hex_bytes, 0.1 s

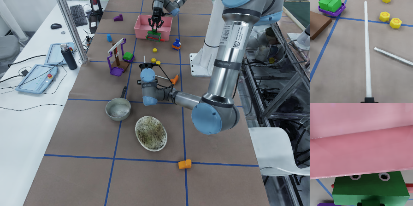R -5 882 1399, -18 78 -60, 95 -2 -31, 29. L -52 929 847, -5 82 56, 99 -1 11, 15. Camera 1015, 0 81 59, 100 0 0

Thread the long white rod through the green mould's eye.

800800800800800800FFD92778786A7A680688BFFF
